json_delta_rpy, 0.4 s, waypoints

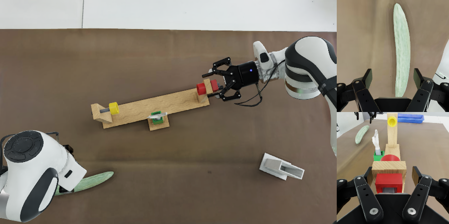R 644 -115 162, -22 93 -30, 97 23 0, 69. L 354 342 115, -27 11 -96, -95 -17 25, 76. Camera 454 24 877, 14 -1 -99, -1 -100 1

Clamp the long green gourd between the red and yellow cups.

{"right": {"position": {"x": 0.0, "y": -2.0, "z": 1.2}, "rotation": {"roll": 0.3, "pitch": 0.0, "yaw": -0.1}, "grip": 0.13}, "left": {"position": {"x": -36.5, "y": 23.2, "z": -19.9}, "rotation": {"roll": 9.4, "pitch": 4.0, "yaw": -2.0}}}
